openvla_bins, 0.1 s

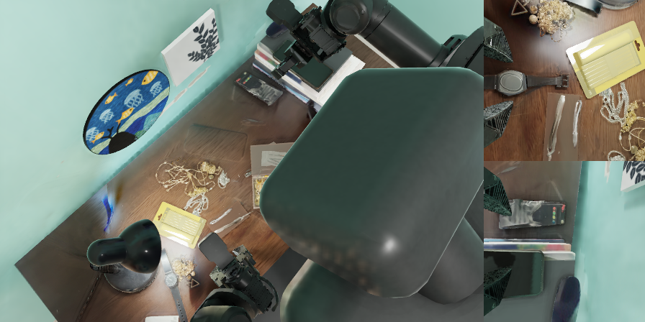R 116 -271 1002, -23 -1 97, 63 -76 15, 67. L -39 263 961, -23 3 97, 74 -64 19, 51. Camera 1018, 0 -28 -96

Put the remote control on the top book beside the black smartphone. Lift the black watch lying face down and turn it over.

120 131 131 131 128 128 180 128 128 128 128 128 128 140
